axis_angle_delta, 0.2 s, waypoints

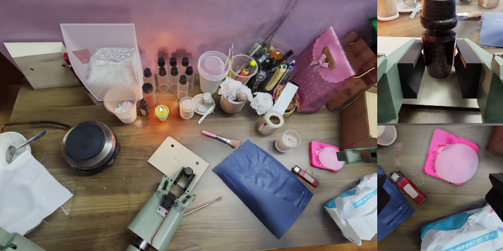R 400 -450 142, 26 0 -97, 5 -100 1, 75. L 385 -32 28, 80 -55 -26, -57 -82 0, 25. Camera 268 0 626, 42 -7 -91, -5 -100 5

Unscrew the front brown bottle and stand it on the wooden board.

right position: 0.2 -0.1 -0.8; rotation: -0.13 0.14 0.98 6.6
left gripper: 1.5
